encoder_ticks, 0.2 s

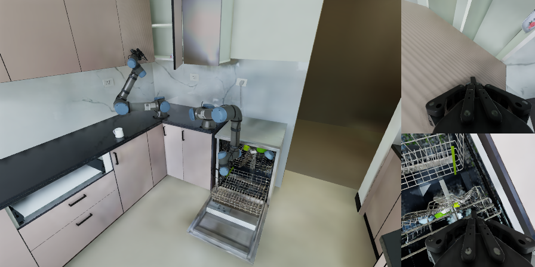R joints -211 -163 -104 -72 133 37, -98 -572 588, 94 24 -25, -13 91 38, 1. L joints -124 -6 -119 -21 152 82, -69 478 1530, 81 53 26, 50 -41 -76, 0. Camera -1641 -1111 1652, 79 43 -43, 48 -88 0
-347,195,862,1224,3566,2465,1,643,1980,696,1812,3777,2985,0

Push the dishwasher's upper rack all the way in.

-340,189,853,1226,3585,2463,0,643,1980,696,1812,3777,2985,0
